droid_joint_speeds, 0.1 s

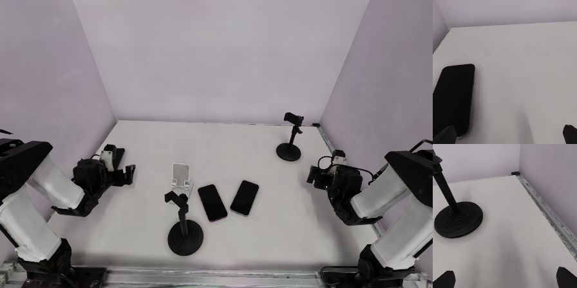R joints 5 96 13 64 17 8, 363 -413 83, 93 -20 -32, -22 -97 -4, 94. L joints -4 98 15 62 0 0, 374 369 74, 93 -8 -36, -9 -100 -1, 94. Camera -171 3 672, 75 0 -66, 1 -100 2

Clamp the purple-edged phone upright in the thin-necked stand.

[0.37, -0.09, 0.27, -0.60, 0.10, 0.16, 0.00, -0.05, -0.10, -0.07, 0.05, 0.22, 0.27, 0.00]
